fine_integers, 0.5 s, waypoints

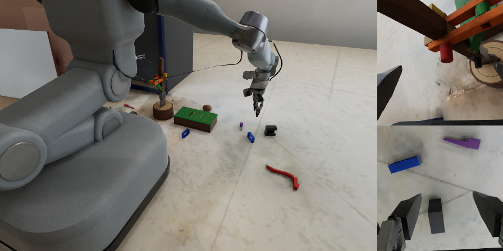R 449 -557 135, 6 -2 -100, 93 35 5, 62. L 394 74 288, 40 -73 -55, -74 10 -67, 101. Camera -670 -640 755, 76 33 -56, 40 -92 0
44885,-55671,13493,17530,25319,220,6207,39441,7390,28838,14693,-22755,14510,10120

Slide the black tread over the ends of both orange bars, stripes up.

45861,-63284,10959,15851,24457,-1983,6316,39426,7377,28833,14703,-22755,14515,10140
